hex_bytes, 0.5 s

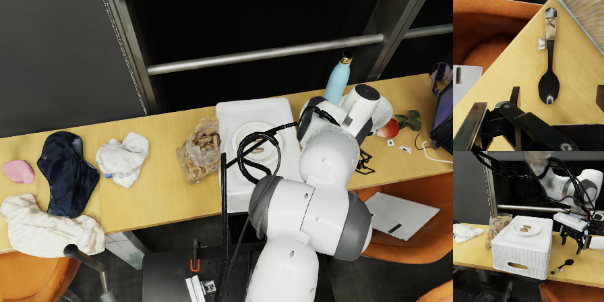R 354 1075 530, -7 99 -9, -82 0 58, 83. Camera 1188, 0 89 46, 100 0 0

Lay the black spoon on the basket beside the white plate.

7FD7FF826800800800104
